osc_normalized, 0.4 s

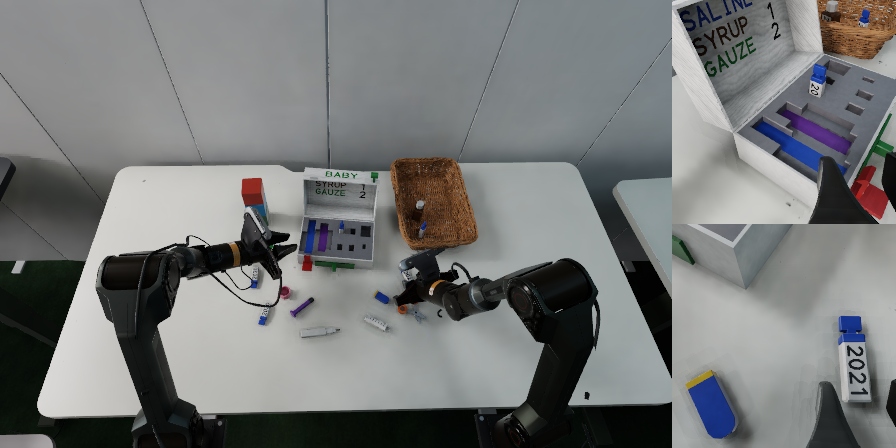R 350 -167 28, 57 25 -79, 40 -92 0, 33. L 416 137 114, 44 -79 -42, -87 -49 0, 29. Camera -89 43 963, 55 -2 -84, -2 -100 1

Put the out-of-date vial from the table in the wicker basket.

[0.035, 0.015, -0.057, -0.002, -0.010, 0.017, 0.34, 0.000, 0.000, 0.000, 0.000, 0.000, 0.000, 0.39]
